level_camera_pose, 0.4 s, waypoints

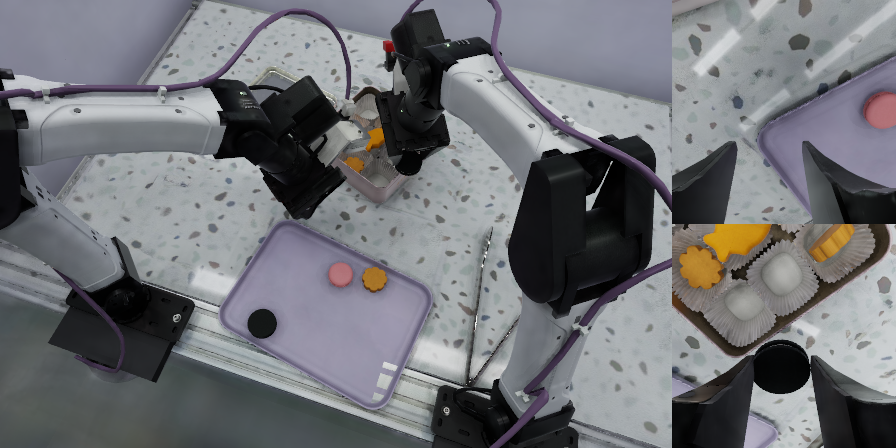R 120 610 440, -5 93 36, 98 -2 20, 43. L -58 631 364, 33 92 22, 54 1 -84, 54. Camera 718, 0 89 45, 100 0 0
R530652360495593536598498520043 L485658341533592522554501416054

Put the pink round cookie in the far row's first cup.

R528655372489594531594499535000 L501663316552585510519500402055
